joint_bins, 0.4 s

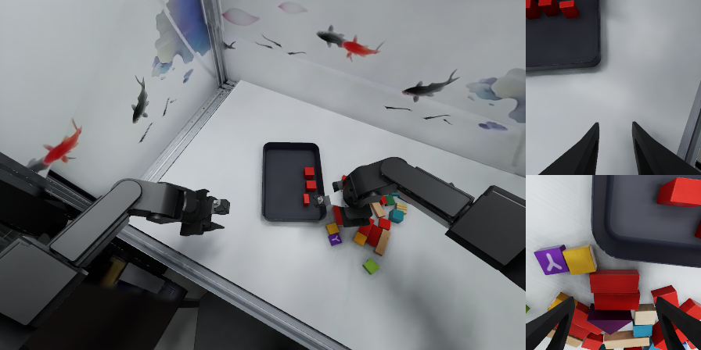R joints -27 32 55 -75 -13 57 56, 455 -205 53, 1 0 -100, 99 10 1, 80. L joints 11 -33 -33 90 8 -61 -29, 407 132 108, 6 -56 -82, -100 4 -9, 32. Torso joints 0. Base. Camera 218 24 682, 49 0 -87, 0 -100 0

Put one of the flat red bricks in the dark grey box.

128 128 128 128 128 128 128 206 127 126 129 130 128 128 129 86 128 128 128 128
